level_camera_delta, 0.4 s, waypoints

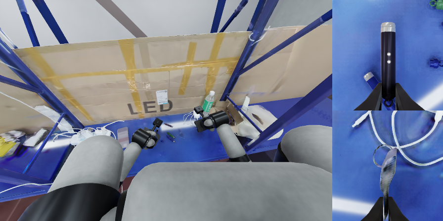R 206 563 401, -12 88 46, 94 -4 34, 4. L -85 584 339, 8 85 51, 86 20 -47, 11. Base. Camera 652, 0 72 70, 100 1 0

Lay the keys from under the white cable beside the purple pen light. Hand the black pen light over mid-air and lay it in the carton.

R424495500502460497496 L503489501512531523489 B500500500
